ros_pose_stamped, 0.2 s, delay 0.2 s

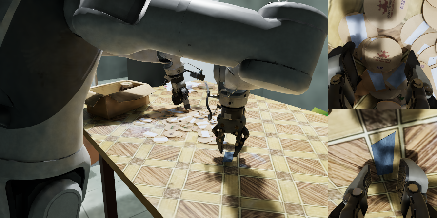R 316 -345 21, 0 0 -100, 21 -98 0, 36. L 575 -18 30, 24 -13 -96, -50 -87 0, 61. Camera -358 -626 405, 75 57 -33, 61 -80 -1
right_pose: {position: {x: 0.3159, y: -0.3455, z: 0.0213}, orientation: {x: -0.994, y: -0.108, z: -0.002, w: 0.001}}
right_gripper: {position: 0.0355}
left_pose: {position: {x: 0.5752, y: -0.0184, z: 0.0302}, orientation: {x: 0.958, y: -0.254, z: 0.132, w: 0.034}}
left_gripper: {position: 0.0612}

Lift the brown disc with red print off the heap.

right_pose: {position: {x: 0.3160, y: -0.3444, z: 0.0160}, orientation: {x: -0.994, y: -0.109, z: -0.003, w: 0.001}}
right_gripper: {position: 0.0347}
left_pose: {position: {x: 0.5730, y: -0.0191, z: 0.0224}, orientation: {x: 0.957, y: -0.257, z: 0.131, w: 0.033}}
left_gripper: {position: 0.0606}
